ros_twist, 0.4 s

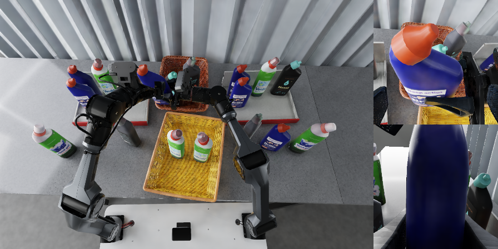R 466 83 259, 19 98 -9, 98 -19 2, 43. L 420 108 352, 74 -30 -60, -19 -95 24, 100. Camera -4 -8 926, 44 -1 -90, -2 -100 1

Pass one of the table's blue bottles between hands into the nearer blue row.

right_twist: {linear: {x: 0.003, y: 0.003, z: 0.005}, angular: {x: 0.01, y: 0.02, z: 0.00}}
right_gripper: {position: 0.000}
left_twist: {linear: {x: -0.002, y: 0.001, z: 0.000}, angular: {x: 0.00, y: 0.00, z: 0.00}}
left_gripper: {position: 0.100}
